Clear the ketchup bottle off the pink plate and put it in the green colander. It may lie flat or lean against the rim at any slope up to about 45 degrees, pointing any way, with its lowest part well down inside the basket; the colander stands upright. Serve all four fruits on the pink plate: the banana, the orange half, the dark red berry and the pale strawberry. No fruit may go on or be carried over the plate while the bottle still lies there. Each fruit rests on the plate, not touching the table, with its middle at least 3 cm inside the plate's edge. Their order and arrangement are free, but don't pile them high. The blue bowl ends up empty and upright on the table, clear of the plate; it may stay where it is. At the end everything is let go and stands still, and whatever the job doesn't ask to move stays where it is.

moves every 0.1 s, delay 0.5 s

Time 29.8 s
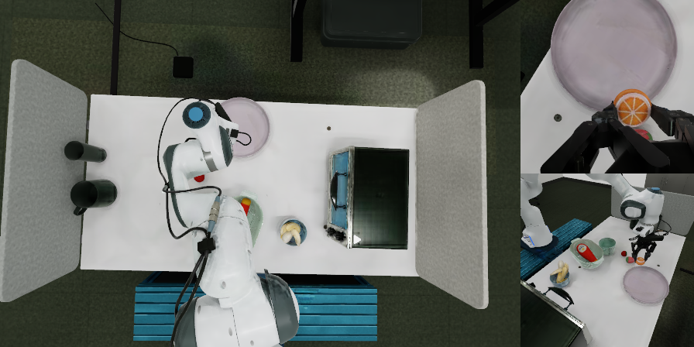C587 R474745295504600501556499417047e498612190

R491512506501498505490
R491508506501498505490
R492508506501498505490
R492508506501498505490
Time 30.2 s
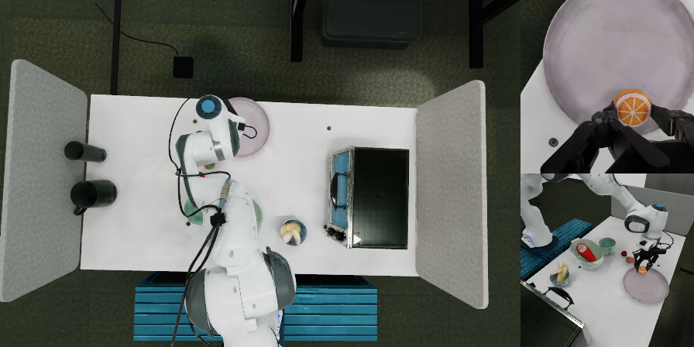C587 R476758298504600499556497417047e498622196

R492508505501498505490
R494508505501498504490
R497508504
R499505503
R500502502
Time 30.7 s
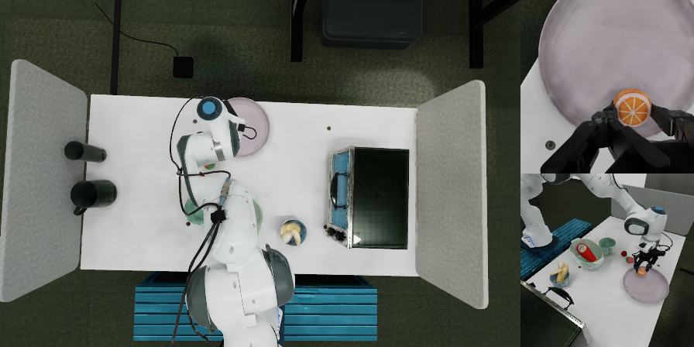C587 R475759298503600499556497417047e498624197

hold
R498498500
R498498499
R498499498
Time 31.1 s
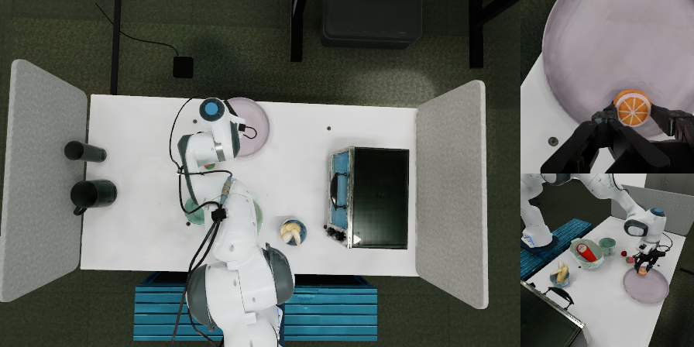C587 R474761299501600500558500418047e498625197

R499499498
hold
hold
R501500498
